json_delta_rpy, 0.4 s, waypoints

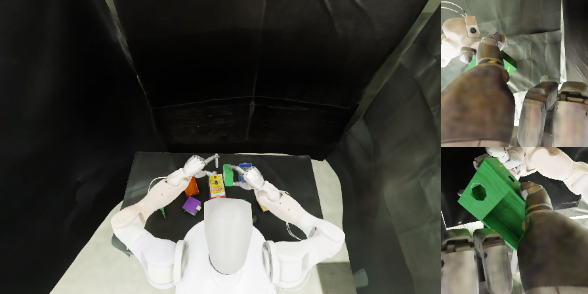R 425 -36 293, 35 90 -26, -61 1 -79, 66, tips -55 -60 202, -53 -140 201, -22 -78 97, -3 -80 91, 16 -86 80. L 499 45 269, 35 -85 -38, 56 -14 82, 81, tips -56 52 198, -55 147 198, -25 78 97, -3 80 93, 15 86 83. Camera -113 10 1352, 56 0 -83, 0 -100 -1

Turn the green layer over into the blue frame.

{"right": {"position": {"x": -29.6, "y": -43.9, "z": 9.4}, "rotation": {"roll": -2.4, "pitch": 5.8, "yaw": -0.3}, "grip": 0.23, "index": {"index_x": 0.0, "index_y": 0.1, "index_z": 0.0}}, "left": {"position": {"x": -0.1, "y": -0.1, "z": -0.1}, "grip": 0.85, "thumb": {"thumb_x": 0.1, "thumb_y": 0.3, "thumb_z": 0.0}, "index": {"index_x": 0.2, "index_y": -0.5, "index_z": 0.1}}}
